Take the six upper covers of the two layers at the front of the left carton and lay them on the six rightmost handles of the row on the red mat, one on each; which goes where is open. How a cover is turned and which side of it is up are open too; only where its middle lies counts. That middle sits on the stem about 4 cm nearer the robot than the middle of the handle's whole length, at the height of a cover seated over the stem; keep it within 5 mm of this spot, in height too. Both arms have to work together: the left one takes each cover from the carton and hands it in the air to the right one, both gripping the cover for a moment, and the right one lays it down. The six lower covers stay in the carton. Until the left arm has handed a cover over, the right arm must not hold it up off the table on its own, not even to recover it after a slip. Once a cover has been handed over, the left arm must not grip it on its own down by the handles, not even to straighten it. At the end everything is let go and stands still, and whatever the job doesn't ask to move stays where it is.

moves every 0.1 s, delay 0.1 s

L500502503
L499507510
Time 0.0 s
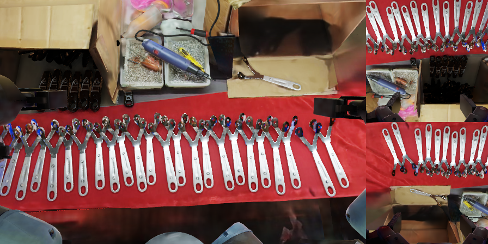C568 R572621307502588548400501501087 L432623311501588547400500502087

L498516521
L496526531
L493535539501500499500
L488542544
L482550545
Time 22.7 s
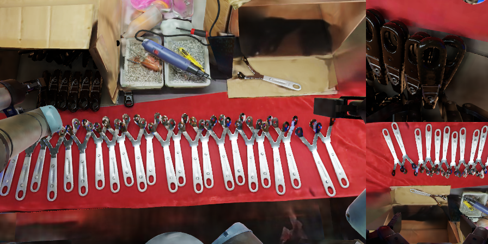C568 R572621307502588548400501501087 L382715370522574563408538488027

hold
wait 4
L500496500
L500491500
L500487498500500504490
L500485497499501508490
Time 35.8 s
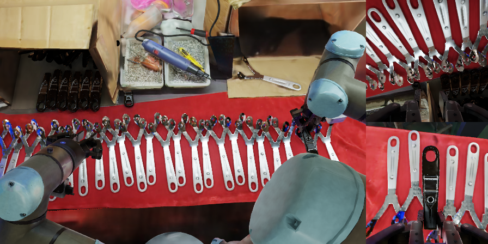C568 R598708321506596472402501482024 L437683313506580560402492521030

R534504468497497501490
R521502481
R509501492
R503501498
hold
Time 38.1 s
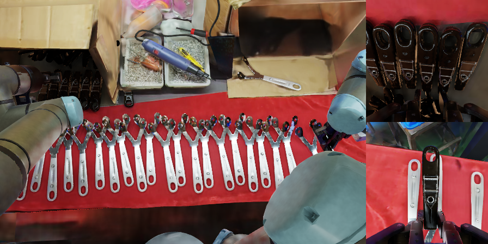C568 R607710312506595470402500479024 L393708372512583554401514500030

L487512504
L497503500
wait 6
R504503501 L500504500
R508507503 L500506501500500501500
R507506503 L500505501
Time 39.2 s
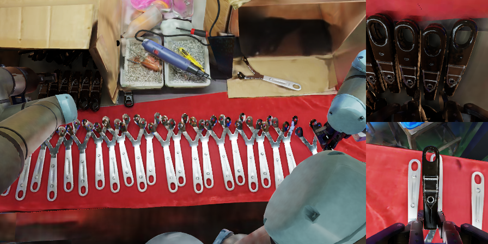C568 R608711313506595469402500479024 L390712373512583554401514500030

R507506503 L501505501
R507505502 L502505501500500501500
R509506503 L502505501
R508505503 L501505500
R507505503 L501505500
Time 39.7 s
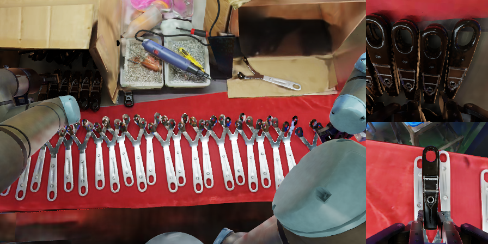C568 R612714314506595470402500479024 L390714374511583555401513500030

R507505502 L501506500
R506504502 L501504500
R505504502 L500504500
R505503502 L499503500
R505503502 L499503500
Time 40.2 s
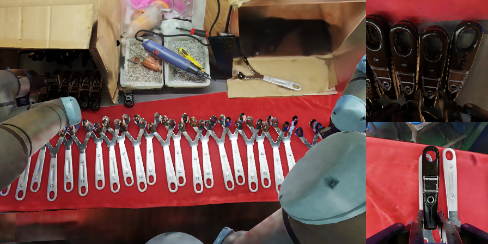C568 R614716314506595470402500479024 L390715374511583555401513500030

R505503502 L499502500
R504503502
R504502502 L499501501
R503501501
R502501501 L499501501
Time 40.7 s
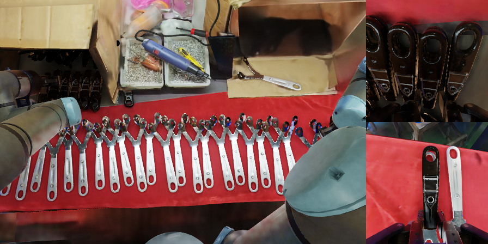C568 R616717315506595470402500479024 L390716374511583554401513500030

R501502501 L499501500
R500503500
R500503500 L499501500
R499503500 L499502501
R500502500
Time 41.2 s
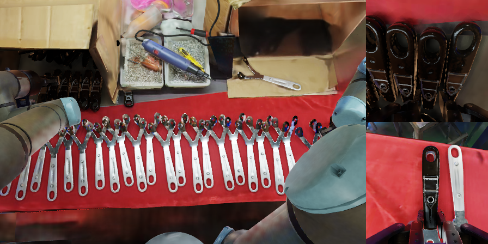C568 R616718315506595470402500479024 L390716374511583554401513500030

R500502500
R500502500 L500500501
R500503500 L500501501
R500503500
R500503500
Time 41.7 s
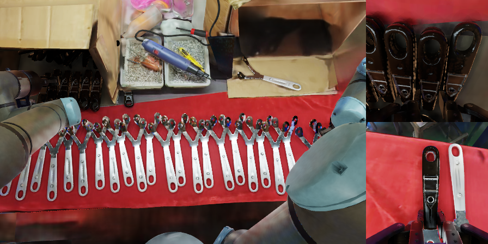C568 R616719315506595470402500479024 L390717374511583554401513500030

R500503500
R500503500 L500501500
R500502500500500500514 L500501500500501501469
L500500500500501501469
L500500499500500501470
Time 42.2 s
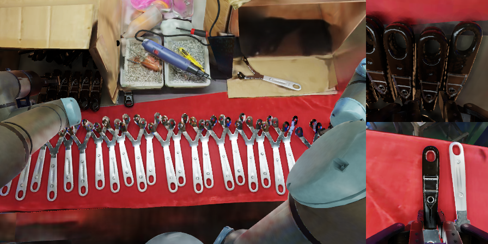C568 R616720315506595470402500479031 L390717374511583555401512501027

R500500500500500500496 L500501499499500500473
R500500500500500500490 L500501499499500500473
R500500500500500500490 L501501499499500500473
hold
hold
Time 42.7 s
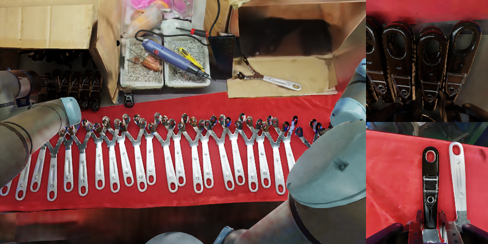C568 R616720315506595470402500479027 L390717374510583554401512501027

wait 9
R500495500 L500500499
R500491500
R500488500
R500488501 L500499500
R500489501
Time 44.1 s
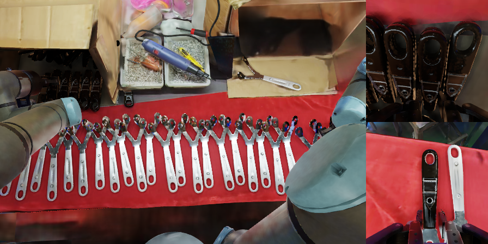C568 R616718314506595469402499479027 L390717374510583554401512500026

R501490501
R501491501
R500491501 L499499500
R500492501 L499499500
R500492501 L500498500
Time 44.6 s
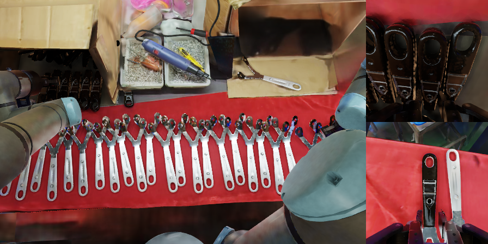C568 R616714314506595469402499479027 L390717374510584554401512500026

R500493501
R500493501
R500494501
R501495501
R500495501501500499507
